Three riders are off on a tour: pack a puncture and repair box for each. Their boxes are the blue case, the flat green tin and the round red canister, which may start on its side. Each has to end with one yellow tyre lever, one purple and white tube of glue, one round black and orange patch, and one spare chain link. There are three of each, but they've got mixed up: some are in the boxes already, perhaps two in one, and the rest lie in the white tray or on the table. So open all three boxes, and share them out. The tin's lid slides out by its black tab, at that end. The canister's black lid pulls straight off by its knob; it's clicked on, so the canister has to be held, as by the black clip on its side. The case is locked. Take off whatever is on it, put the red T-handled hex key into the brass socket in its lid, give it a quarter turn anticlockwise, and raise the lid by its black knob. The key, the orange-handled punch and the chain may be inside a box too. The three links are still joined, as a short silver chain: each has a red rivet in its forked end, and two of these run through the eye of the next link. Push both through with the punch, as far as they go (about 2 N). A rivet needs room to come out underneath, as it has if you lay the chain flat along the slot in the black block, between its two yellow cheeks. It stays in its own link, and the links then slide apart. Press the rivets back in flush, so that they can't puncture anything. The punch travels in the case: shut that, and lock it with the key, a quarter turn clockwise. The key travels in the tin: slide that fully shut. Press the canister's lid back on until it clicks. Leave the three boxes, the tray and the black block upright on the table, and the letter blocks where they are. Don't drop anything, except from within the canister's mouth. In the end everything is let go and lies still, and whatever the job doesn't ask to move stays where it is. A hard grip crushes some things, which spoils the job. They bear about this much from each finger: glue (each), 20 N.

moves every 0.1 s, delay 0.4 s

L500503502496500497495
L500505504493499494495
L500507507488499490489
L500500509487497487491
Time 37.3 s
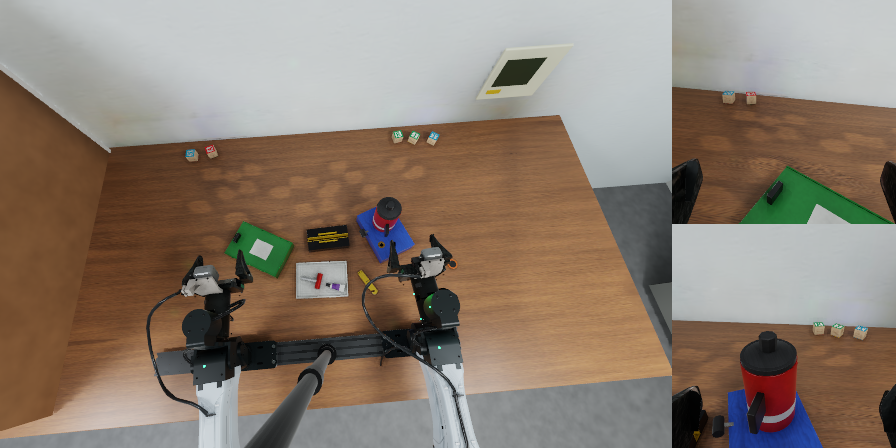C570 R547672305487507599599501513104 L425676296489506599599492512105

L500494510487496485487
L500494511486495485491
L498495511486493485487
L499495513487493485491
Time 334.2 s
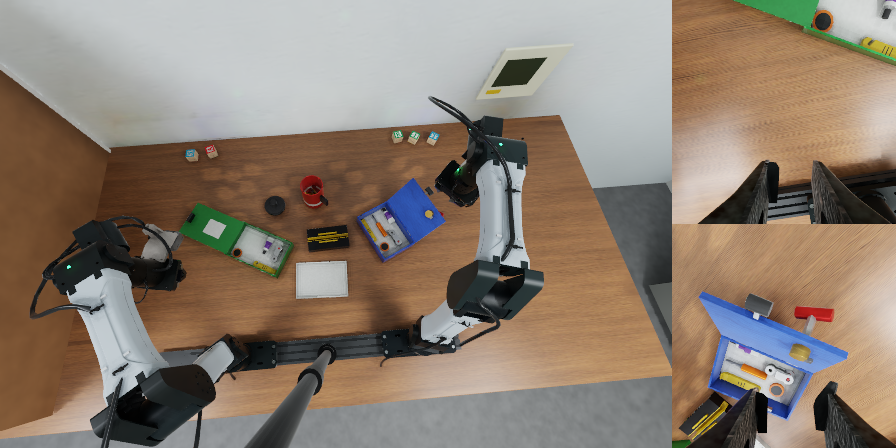C570 R573671336498599516573512433041 L402673281505598517599497488027

R498524517495515500500 L500496497
R499527509493510499500 L500496497
R499524508494507499500 L500496497
R499518507495505498500 L501497498
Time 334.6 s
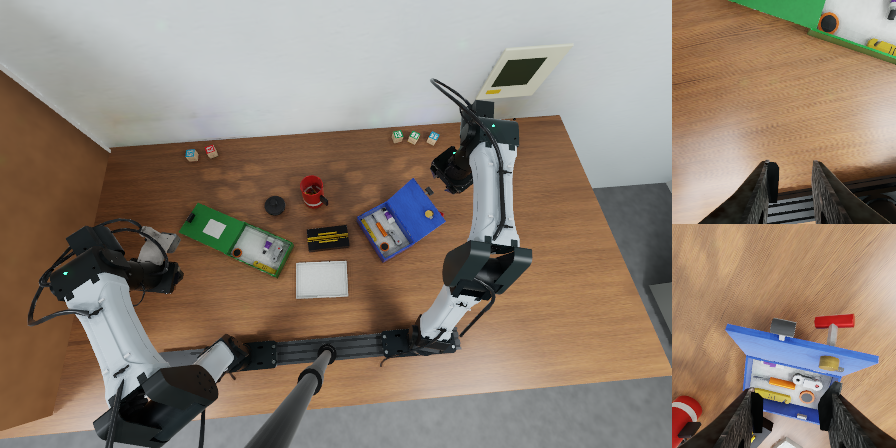C570 R571671346499599514557512419043 L400674280504598520599498488027

R499514506497503498500 L501498499
R499512506498501498500
R498511504497500498500
R498513503497500498500
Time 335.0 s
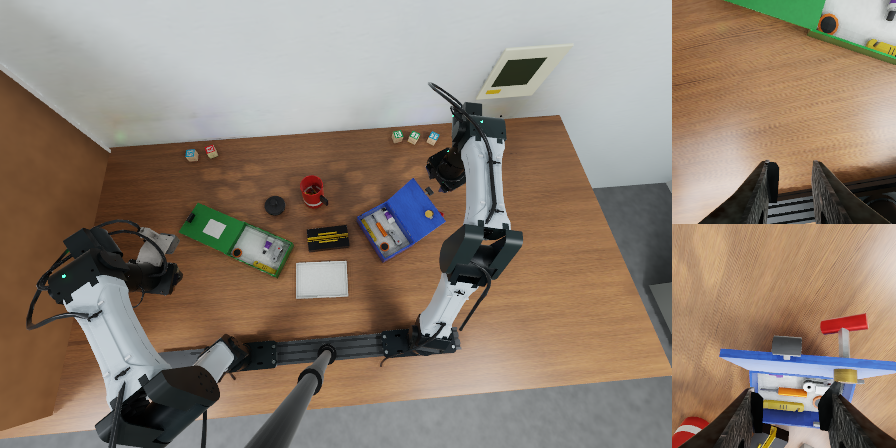C570 R571680347498600506549506413043 L400673280504598521599499487027

R498513504497500498500
R498512503497500498500
R498513503497499498500
R498511503497499498500
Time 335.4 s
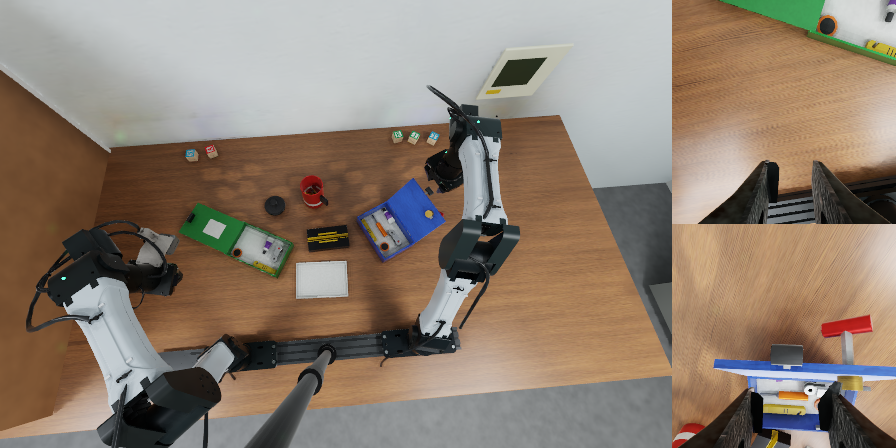C570 R571683347498600503548504412043 L400673280504598522599499487027

R498508503498499498500
R498506503
R498504503
R498503503
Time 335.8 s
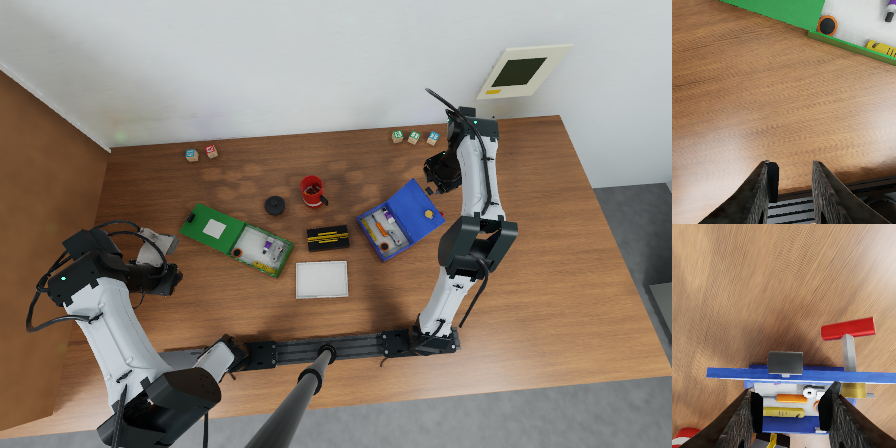C570 R571685347498600501548502412043 L400673280504598522599499487027

R498503503
R499503503
R500502502
hold
R501498501
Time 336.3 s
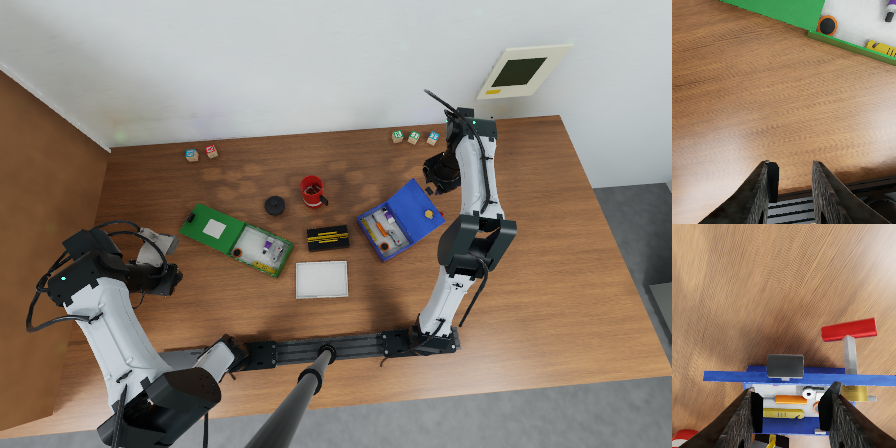C570 R571686347498600500548501412043 L400673280504598522599499487027

hold
R500499501
hold
hold
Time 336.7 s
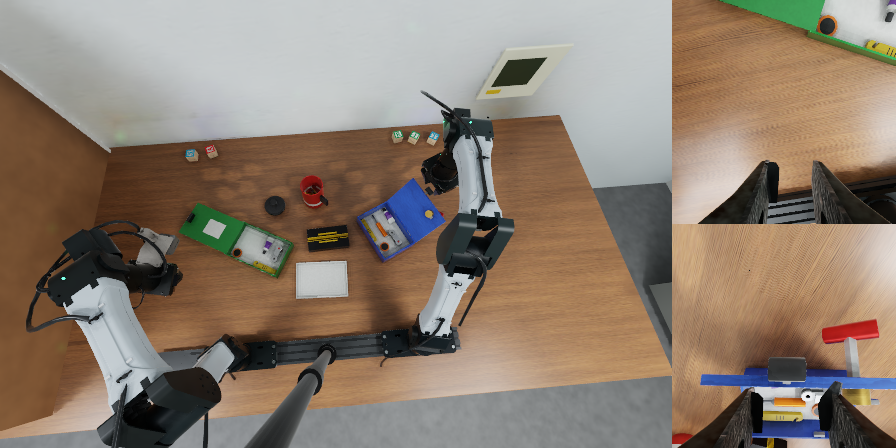C570 R571687347500600499549499413043 L400673280504598522599499487027

R499505500
R499509499
R499513496
R499513492
R499509493499501500500
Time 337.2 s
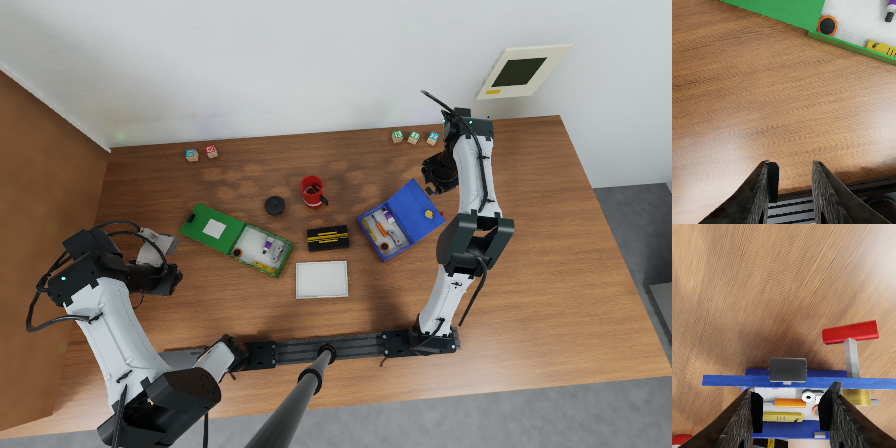C570 R571687348500600500549500413043 L400673280504598522599499487027

R499506495
R499505496
R500504497
R500503496
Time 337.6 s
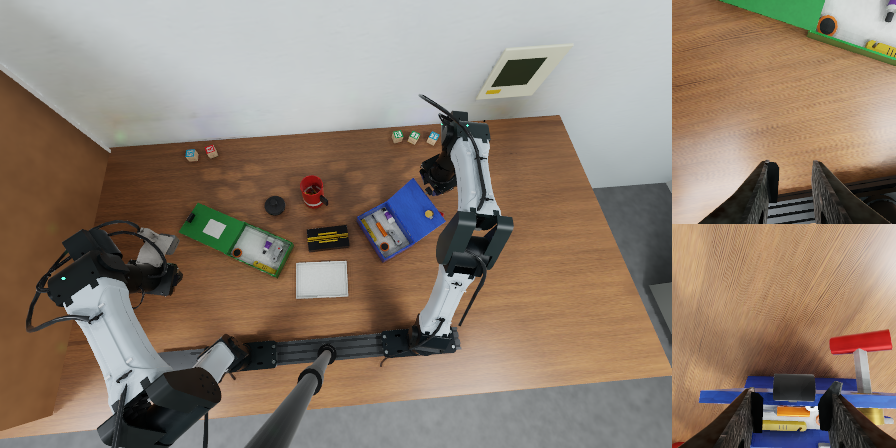C570 R571691349500600500549500413043 L400673280504598522599499487027

R500502495
R500501495
R499501494
R499501494
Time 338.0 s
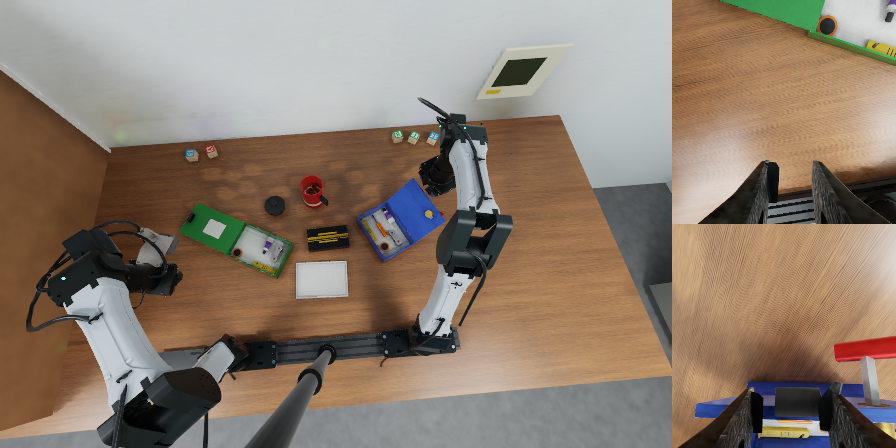C570 R571693349500600501548501412043 L400673280504598522599499487027

R500501494
R500498496
R500496498
R500495499
R500495500
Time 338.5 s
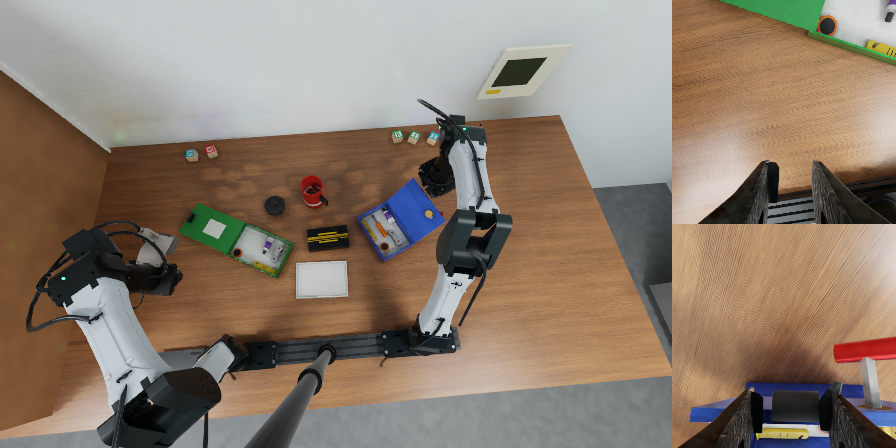C570 R571694348500600499548499412043 L400673280504598522599499487027

R500494501
R500496500
R500498500
hold
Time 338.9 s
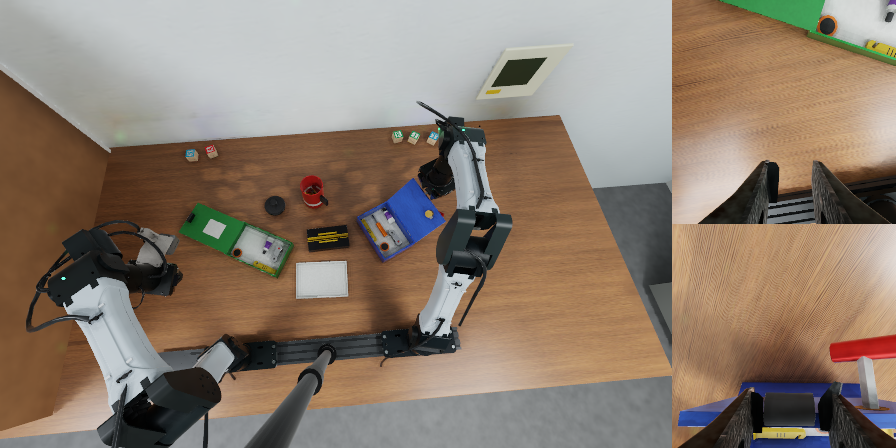C570 R571694348500600499548499412043 L400673280504598522599499487027

hold
hold
hold
R500501500500500500495
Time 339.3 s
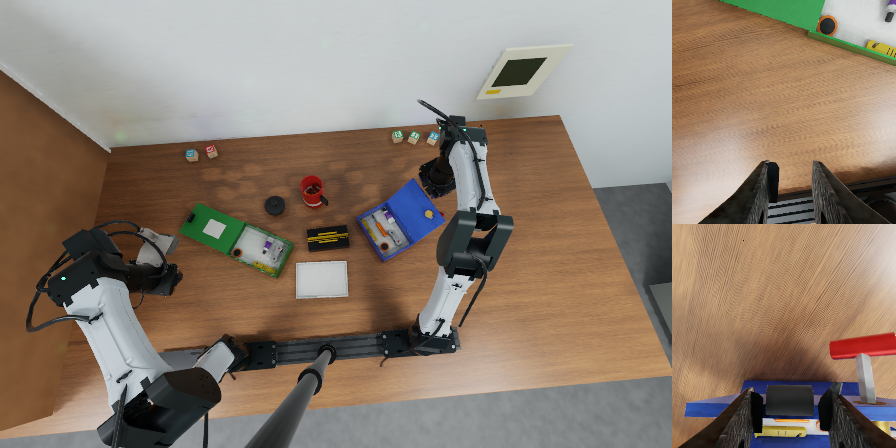C570 R571693348500600500548500412043 L400673280504598522599499487027

R500501500500500500495
R500500500500500500492
R500500500500500500492
R500500500500500500492
R500500500500500500492
R500500500500500500492
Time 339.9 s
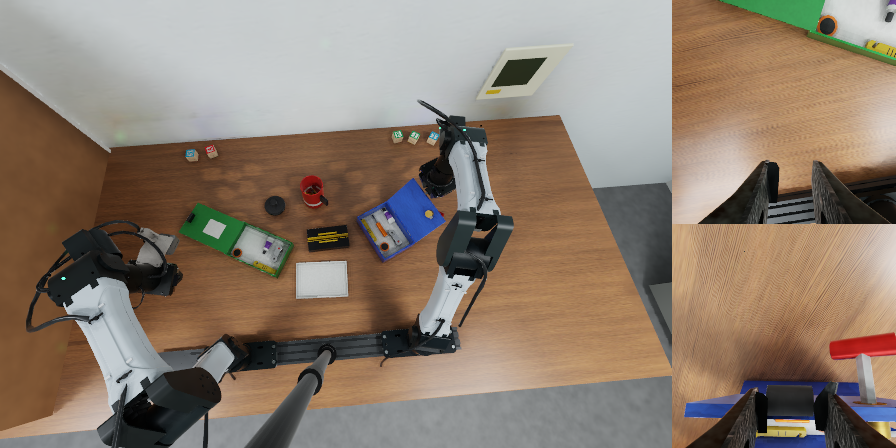C570 R571693348500600500548500412036 L400673280504598522599499487027

R500500500500500500492
R500500500499500500492
R500500500500500500495
R500500500500500500495
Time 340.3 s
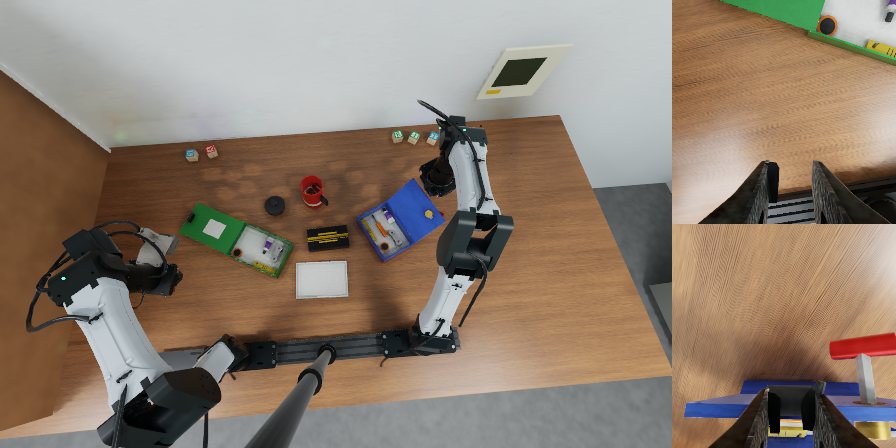C570 R571693348500600500548500412024 L400673280504598522599499487027

R495495498499500500506
R490489496
R484483496
R479478495
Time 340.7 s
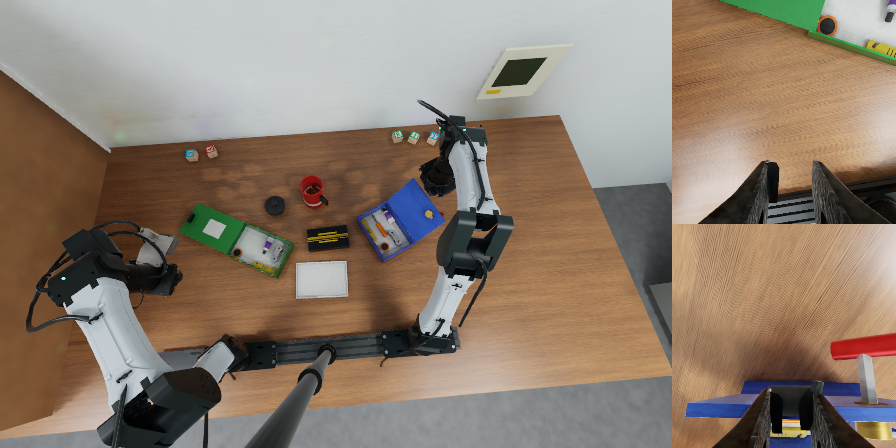C570 R571693348500600500548500412024 L400673280504598522599499487027

R473476493
R470477491
R467481488
R466485485
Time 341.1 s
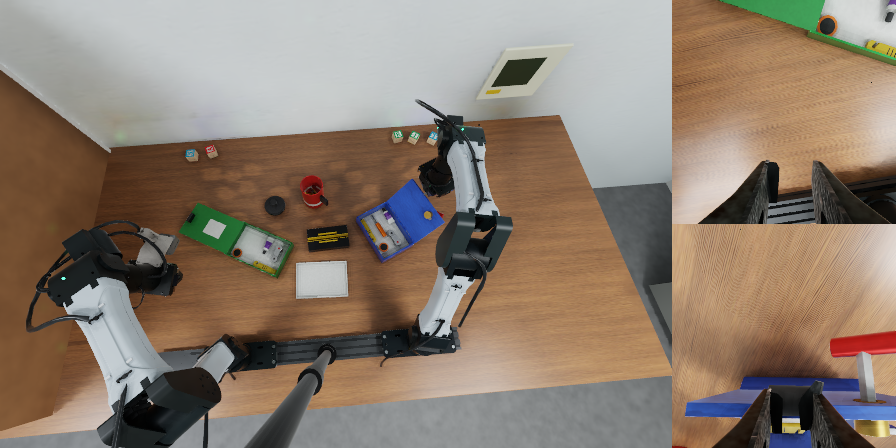C570 R568691346501600499548499412024 L400673280504598522599499487027

R467489483
R467492482
R467497480500502502500
R468500479
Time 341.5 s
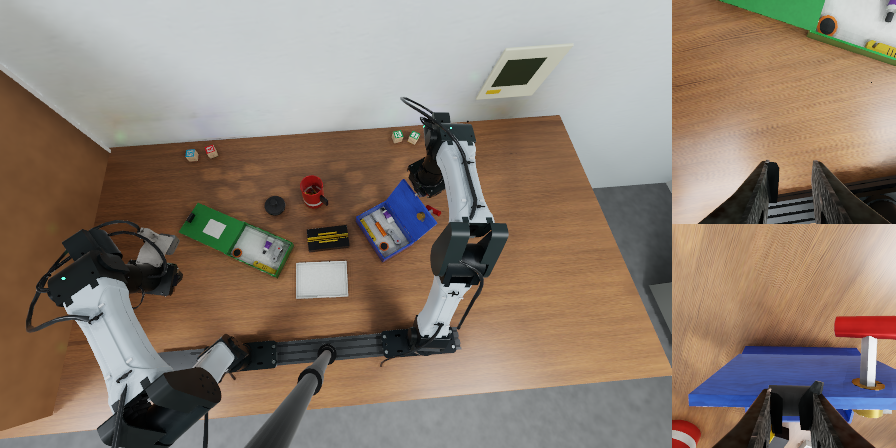C570 R558685342502600500550499413024 L400673280504598522599499487027

R468505479499502502500
R467508481499502502500
R468512482499502502500
R469515483499502502500
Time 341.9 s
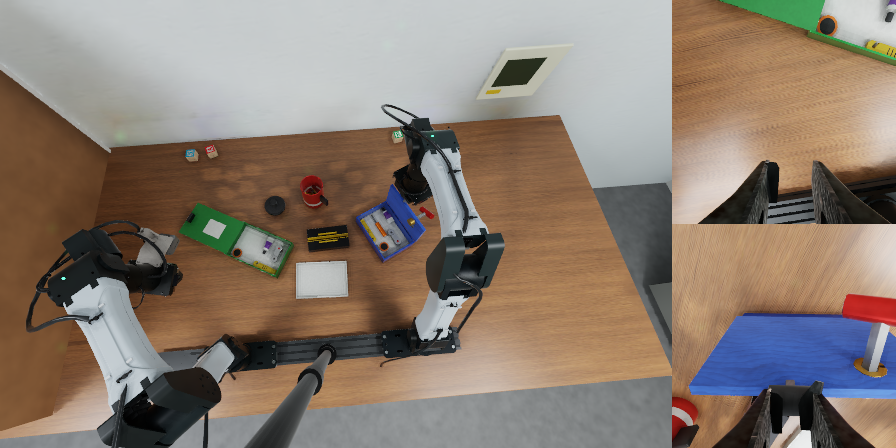C570 R549683337502600500550499413024 L400673280504598522599499487027

R470519484499502502500
R472522485499503502500
R474525486499503502500
R477527488499503502500
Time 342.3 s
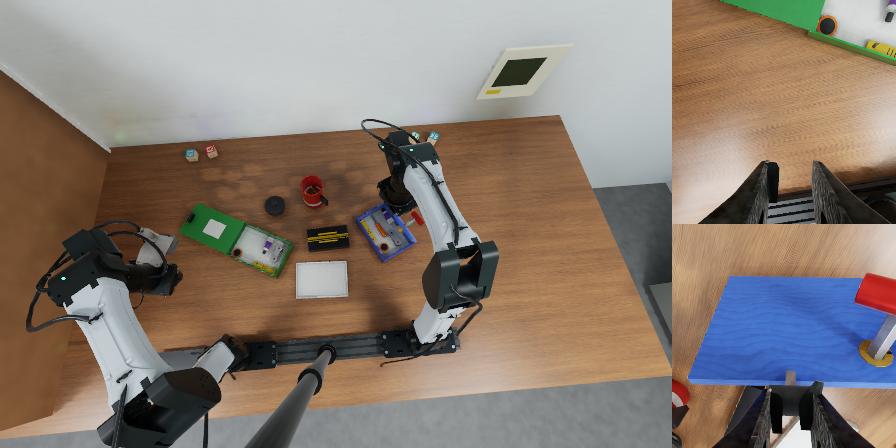C570 R537686329502600500550500414024 L400673280504598522599499487027

R480529490499503501500
R483530491499503501500
R489521495
R492521496
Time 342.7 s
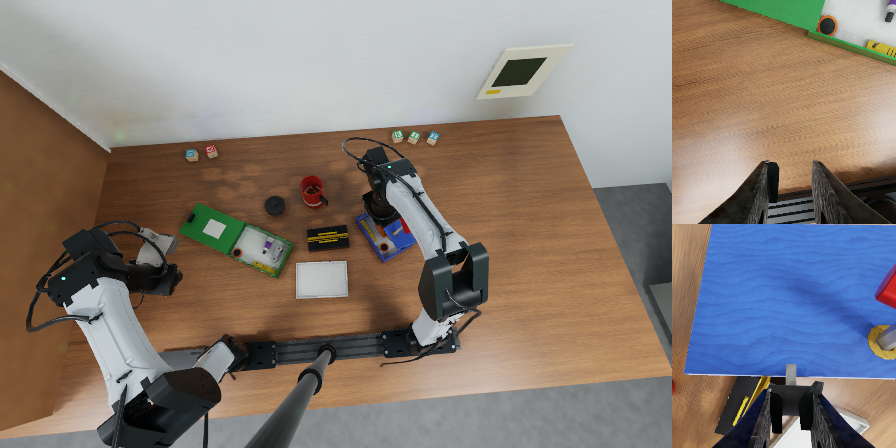C570 R528693324501600500550500414024 L400673280504598522599499487027

R493522497
R492523497
R494522498
R495522499
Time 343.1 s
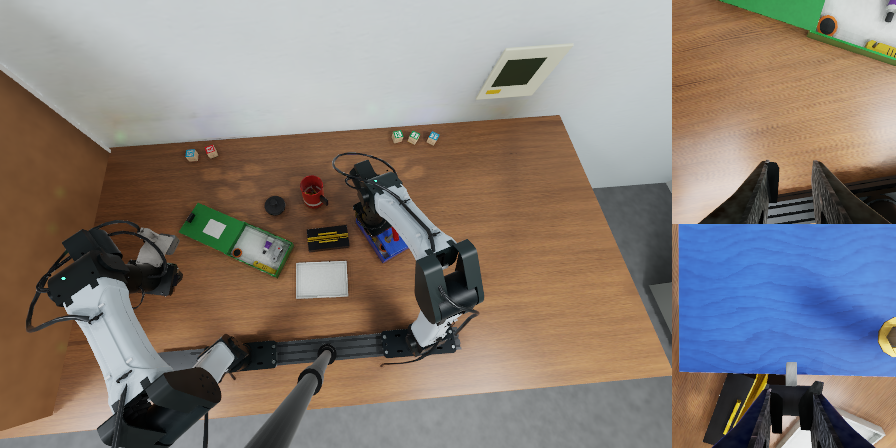C570 R524700322501600501550500413024 L400673280504598522599499487027

R496522500497501500500
R497519500497501500500
R497518500
R498518500
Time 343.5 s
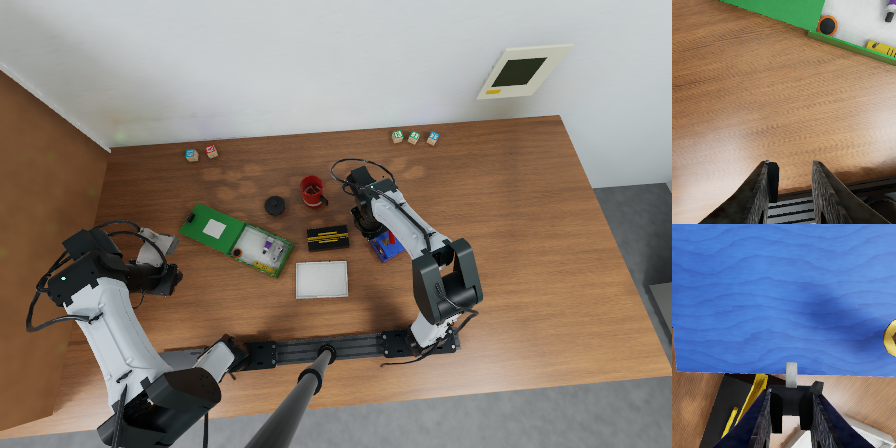C570 R523705321500600502549501413024 L400673280504598522599499487027

R498520500
R498520500
R498518500
R499514500
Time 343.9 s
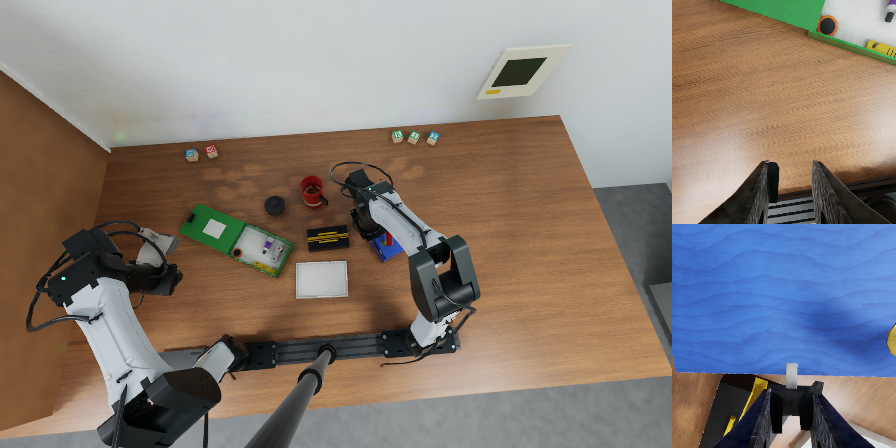C570 R522707321500600501548501413024 L400673280504598522599499487027

R499512500
R499511500
R499511500
R499511500
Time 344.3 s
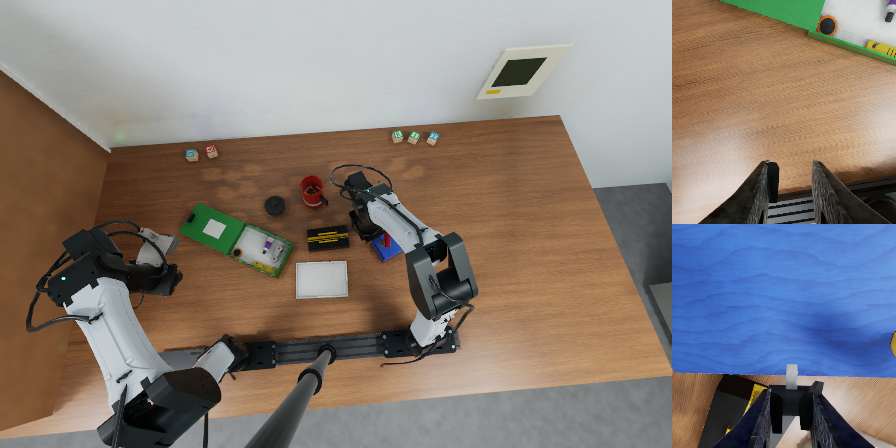C570 R522710321500600501548501412024 L400673280504598522599499487027

R499509500
R500505500
R500502500
hold
hold
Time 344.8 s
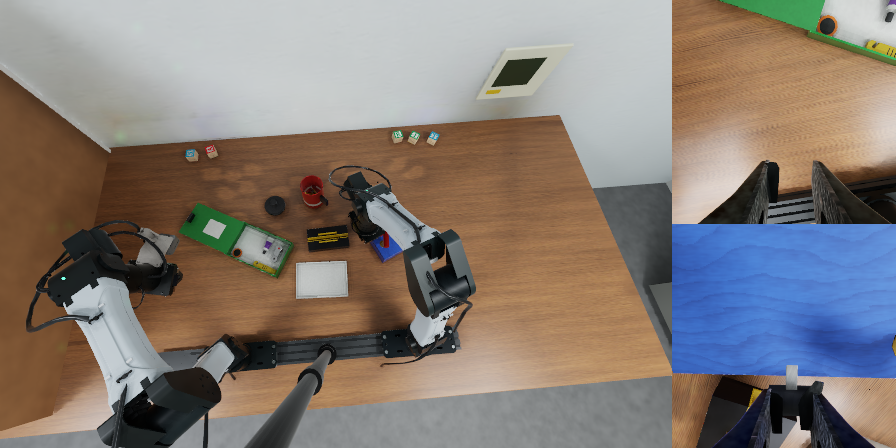C570 R521712321500600500548500412024 L400673280504598522599499487027

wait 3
R500501500500500500518
R500501500500500500518
R500501499500500500510
hold
hold
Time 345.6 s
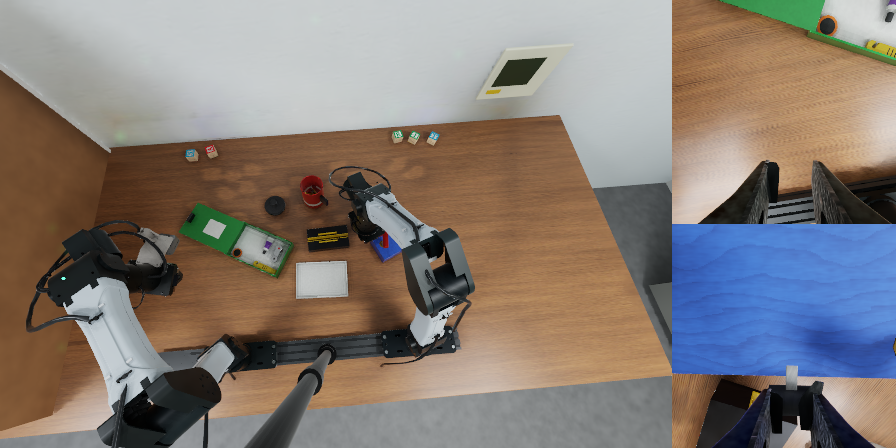C570 R521712321500600500548500412028 L400673280504598522599499487027

hold
R501488500
R502476501499500500500
R501455504
R497437512504500502500
R497435512506493503500
R498439511508487504500
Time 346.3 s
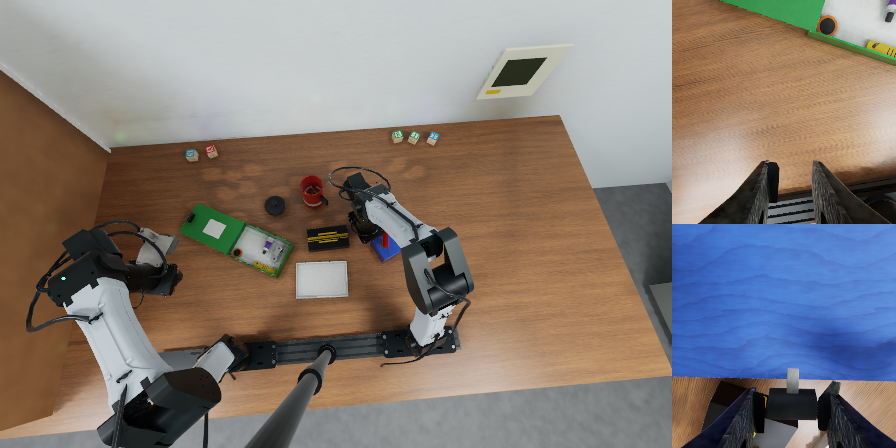C570 R522712319502600496548496412041 L400673280504598522599499487027

R501458507507480503500
R503474505505476503500
R505483503504473502500
R506484502504472502500
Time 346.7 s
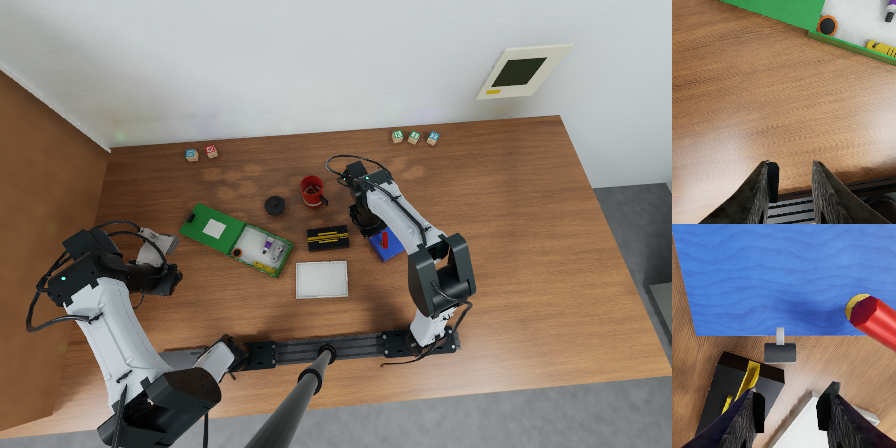C570 R522696320503600495552494415041 L400673280504598522599499487027

R507484501504471502506
R508485500504471502506
R508487498503471502500
R509489496502471501500
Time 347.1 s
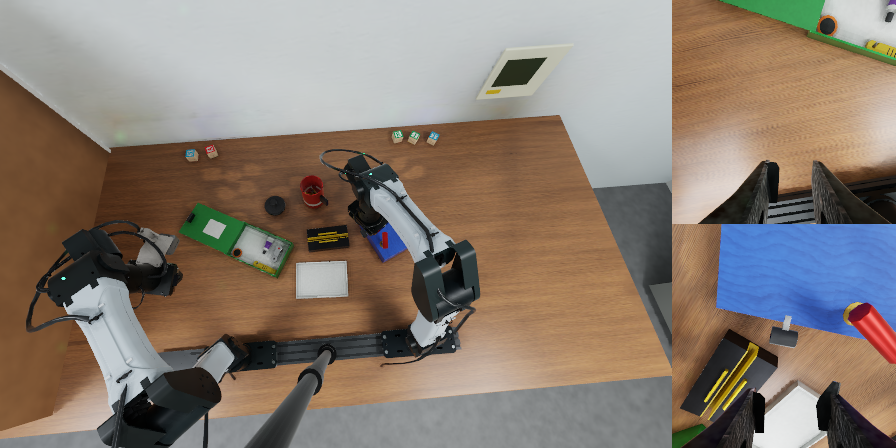C570 R522693321502600496571496430041 L400673280504598522599499487027

R508490496502471501500
R508490496502471501500
R508490496502471501500
R509489496503471501500
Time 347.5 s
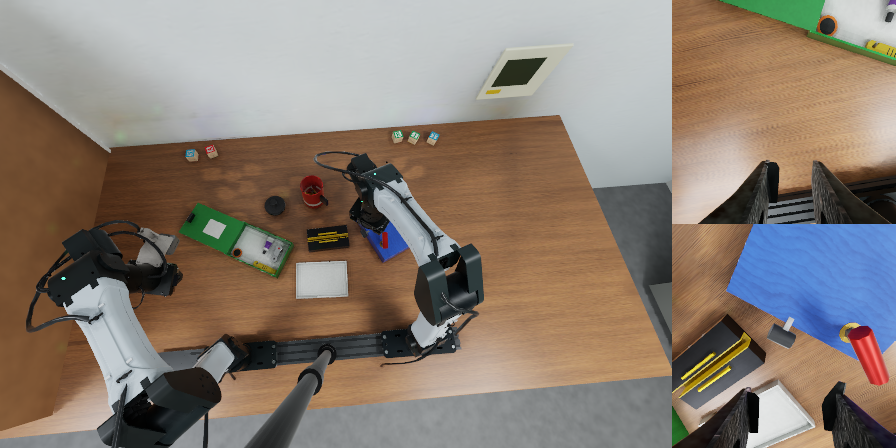C570 R523692321501600498588498453047 L400673280504598522599499487027

R509489497503471501506
R509489496502471501506
R509490496502471501500
R509491496502471501500
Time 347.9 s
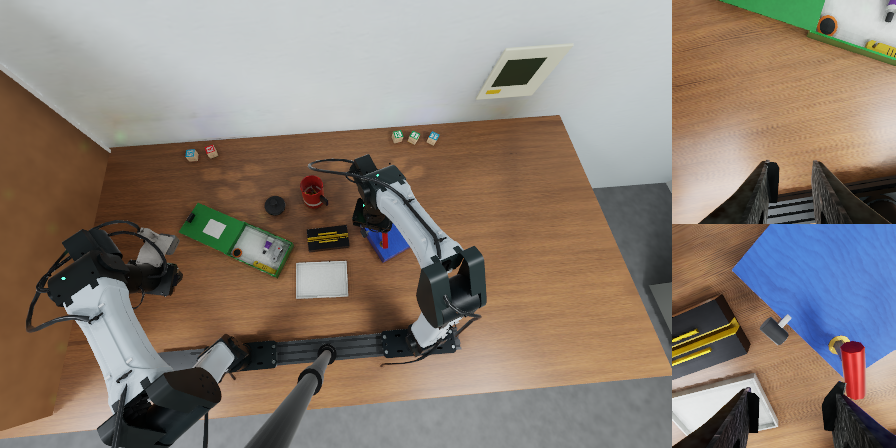C570 R524692319502600498598498480047 L400673280504598522599499487027

R508490496502471501500
R508490496503470501500
R508490496503470501500
R509490496502471501500
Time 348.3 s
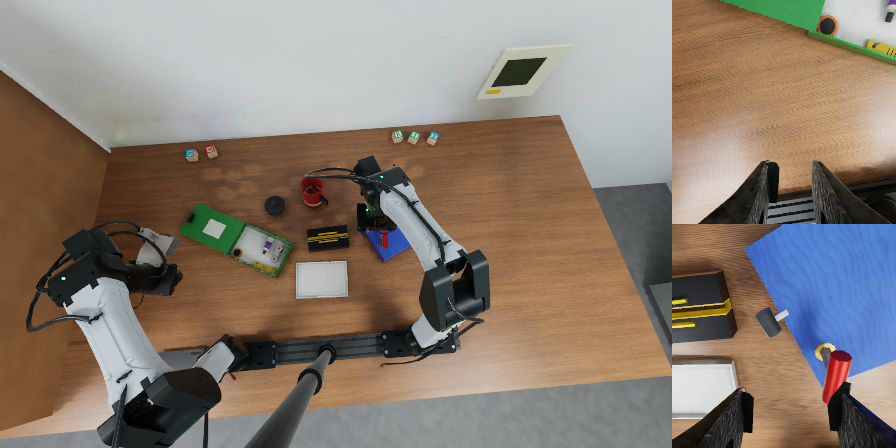C570 R526691318501600498600499508052 L400673280504598522599499487027

R508490497503471501506
R508491497502471501506
R508490496502471501500
R508490497502471501500
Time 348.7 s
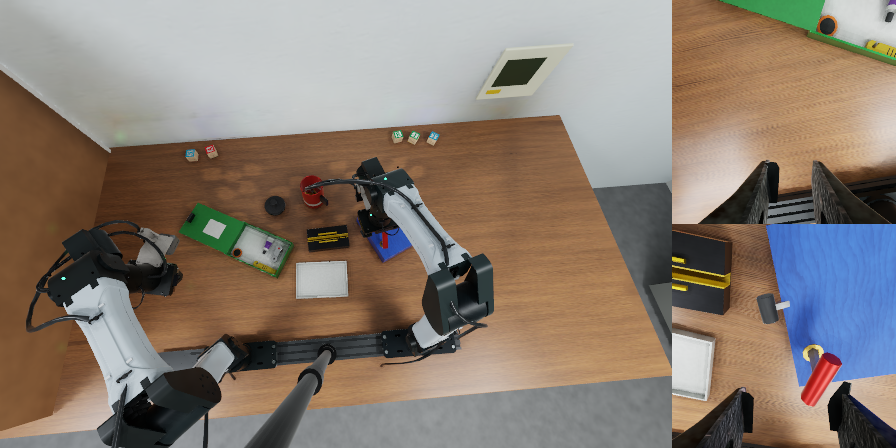C570 R527691317501600498593500536052 L400673280504598522599499487027

R508491496502471501500
R508491495502471501500
R509491495502471501500
R509491495502471501500
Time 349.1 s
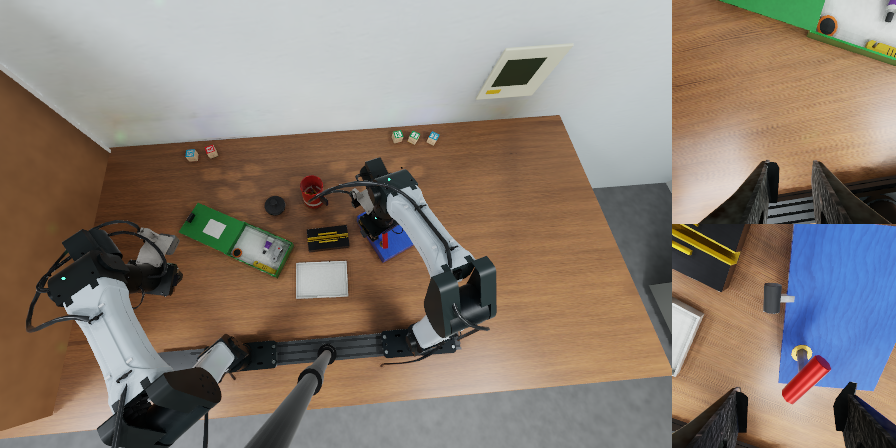C570 R529691316501600498579500561058 L400673280504598522599499487027

R508491495502471501506
R508491495502470501506
R508491495502470501500
R508491495502471501500
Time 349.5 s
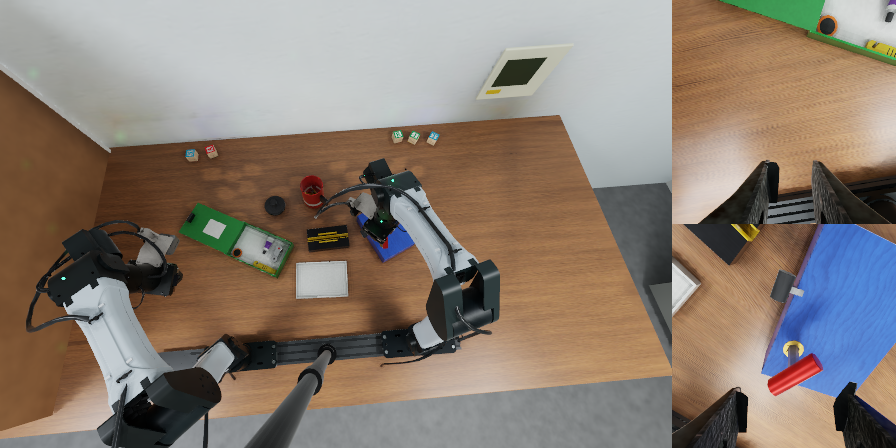C570 R530690315501600498559501581058 L400673280504598522599499487027

R508492495502471501500
R508492495502471501500
R508497495502471501500
R508502496502472501500
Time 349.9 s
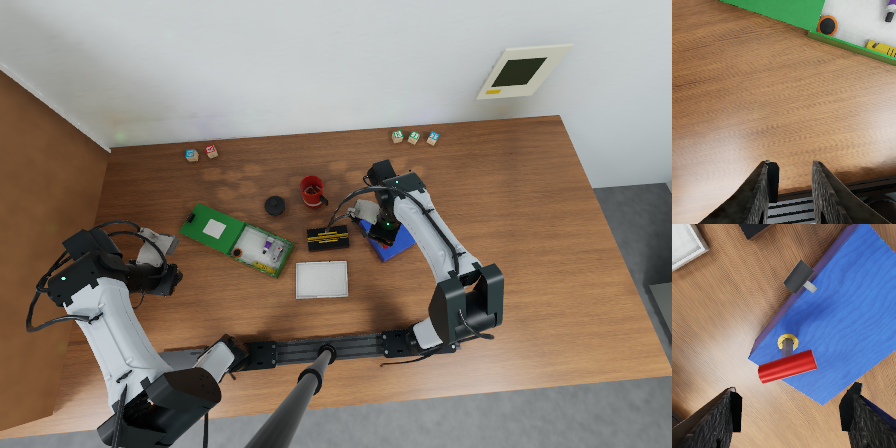C570 R532690314501600498533501594064 L400673280504598522599499487027

R506506497502480501500
R504506498502488501500
R503504499502494501500
R503502499502497501500
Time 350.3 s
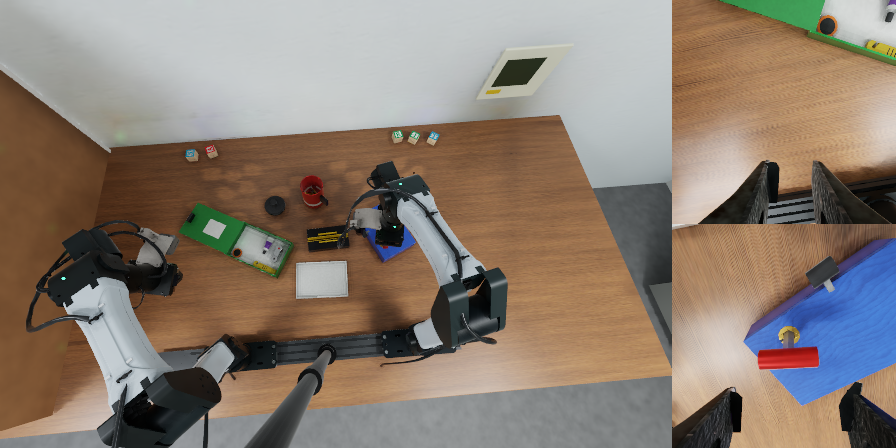C570 R534691312501600498506502600064 L400673280504598522599499487027

R503502500
R503503499
R503504500
R503502499
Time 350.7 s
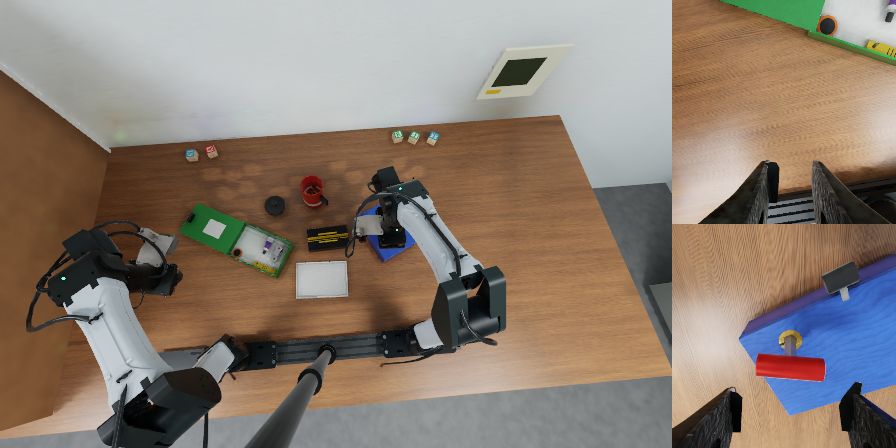C570 R534695312501600498495502600064 L400673280504598522599499487027

R503499499
R503497500
R503496500
R503496500
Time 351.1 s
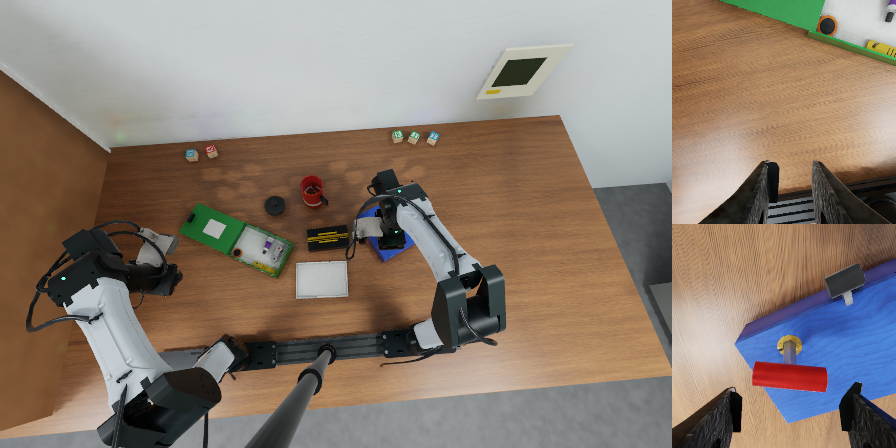C570 R534697312500600499494501600064 L400673280504598522599499487027

R503496501
R502496500
R501496500
R500497500
hold
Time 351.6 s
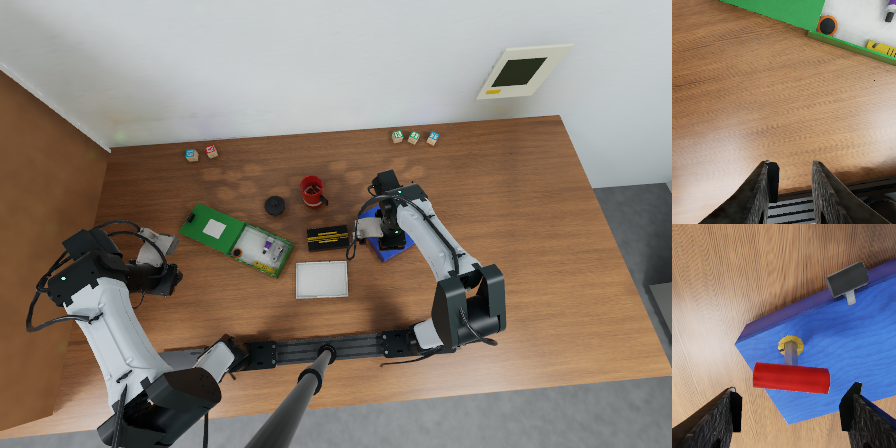C570 R534697311500600499495502600064 L400673280504598522599499487027

hold
hold
R501503499500504500500
R501506498500507500500
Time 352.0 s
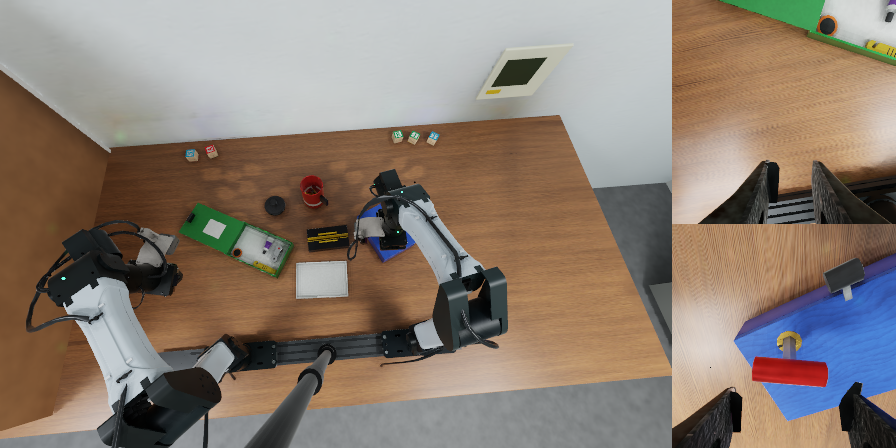C570 R535696312500600500495500600064 L400673280504598522599499487027

R501510498500507500500
R500511499500506500500
R500511499500505500500
R500510499500504500500
R500508499499504500500
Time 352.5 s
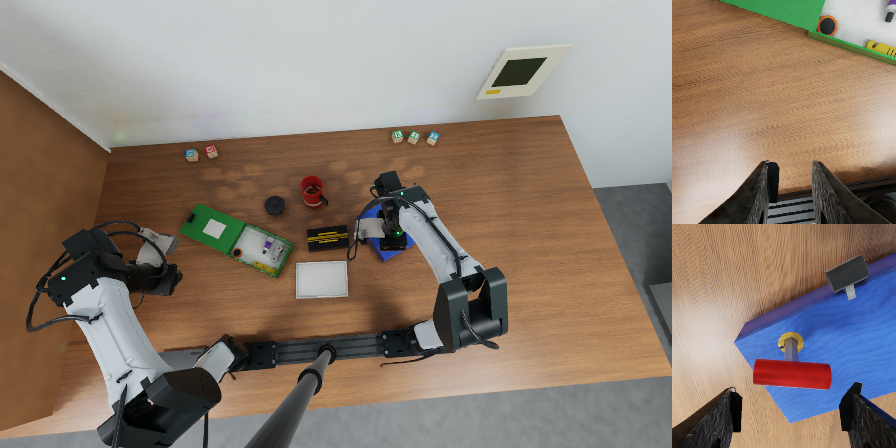C570 R535698311500600500497500600064 L400673280504598522599499487027

R500508500499503500500
R499509502
R499510502
R500509501
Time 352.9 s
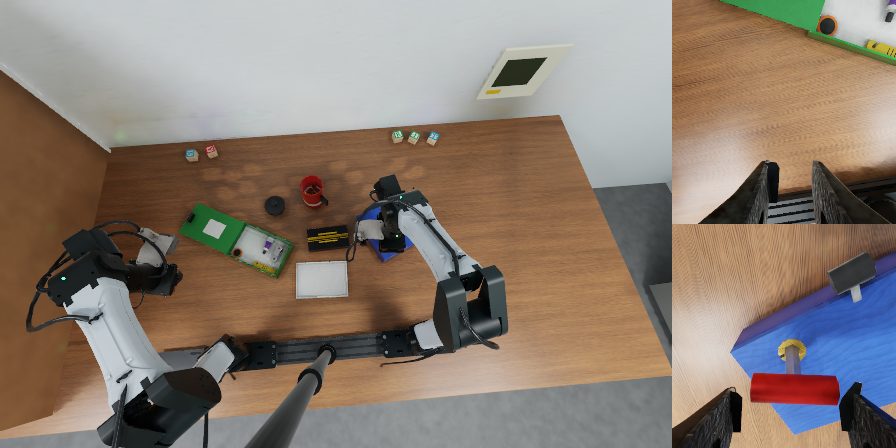C570 R535701311500600500500500600064 L400673280504598522599499487027

R500508500498502500500
R500508499497502499500
R500507499497502499500
R500507499497502499491
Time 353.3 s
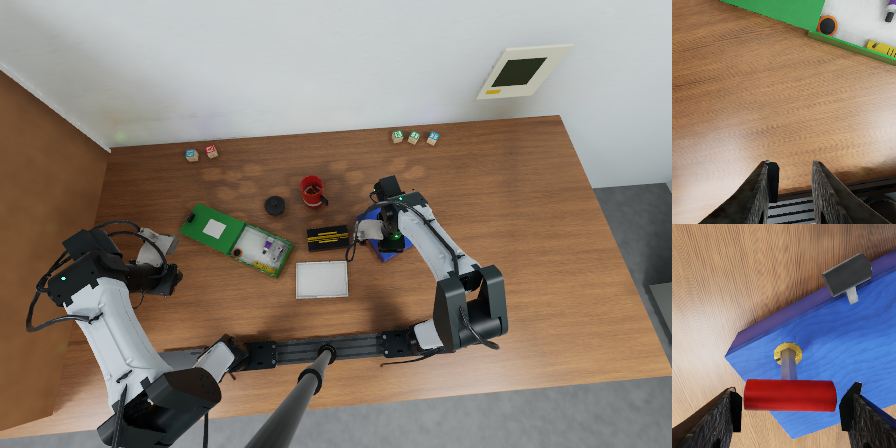C570 R535702312499600502500498600064 L400673280504598522599499487027

R500507499497502500491
R500506499498501500482
R500503500499501500482
R500501500500501500482
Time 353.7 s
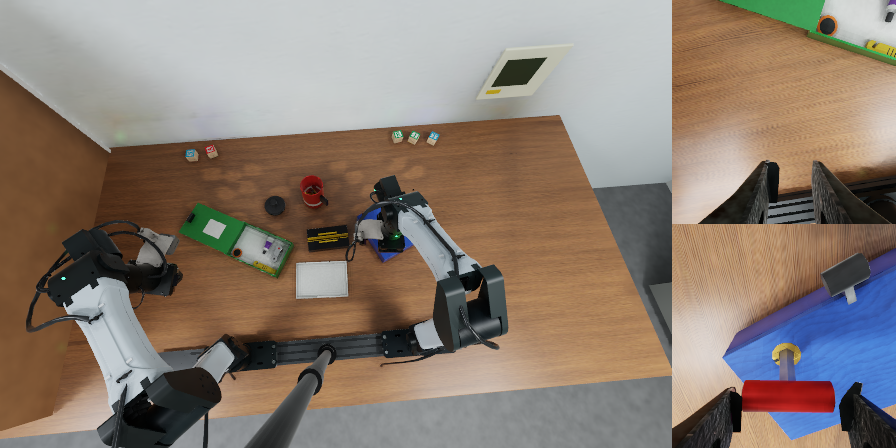C570 R535702312499600502501498600059 L400673280504598522599499487027

R500501500500500500491
R500501500500500500491
R500501500500500500491
hold
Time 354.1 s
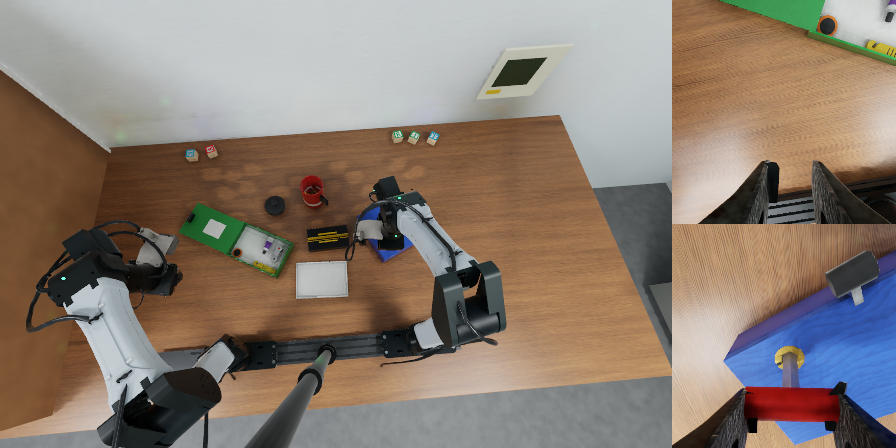C570 R535703312500600501502499600048 L400673280504598522599499487027

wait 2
R500501500500504500490
R500501500500509500490
R500501500499516500490
R500502500499521500490
R500502500500525500490
